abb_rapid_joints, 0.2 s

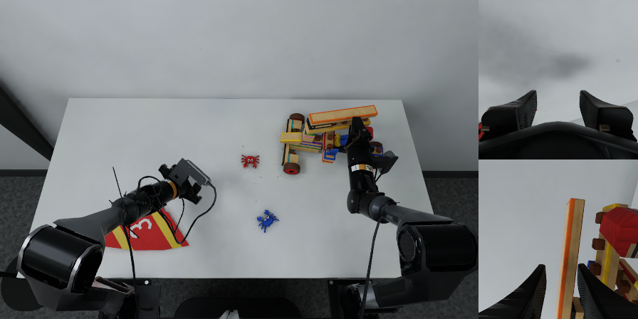R joints 2 96 -29 9 -60 77, 428 -309 189, 100 -9 -4, -6 -14 -99, 30. L joints -20 91 -32 48 -12 -28, 325 145 54, 56 -34 -75, 64 75 14, 52. Camera -4 14 884, 42 -1 -91, 1 -100 1
T_ROB_R: MoveAbsJ [2.4,96.4,-29.4,8.6,-59.7,77.3], vmax, fine, tool0;
T_ROB_R: g_MoveTo 29.9;
T_ROB_L: MoveAbsJ [-19.9,91.0,-32.0,48.4,-11.8,-28.0], vmax, fine, tool0;
T_ROB_L: g_MoveTo 52.3;

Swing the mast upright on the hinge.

T_ROB_R: MoveAbsJ [-0.8,99.8,-27.8,1.0,-66.0,86.7], vmax, fine, tool0;
T_ROB_R: g_MoveTo 29.1;
